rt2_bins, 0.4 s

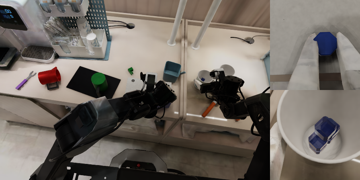R 516 -277 64, 81 23 -54, 26 -97 -2, 68. L 380 1 138, 68 -2 -74, -3 -100 -1, 20. Camera 69 30 762, 45 4 -89, 10 -100 0

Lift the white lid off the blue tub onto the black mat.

0 118 152 159 140 140 120 84 121 168 141 127 129 102 255
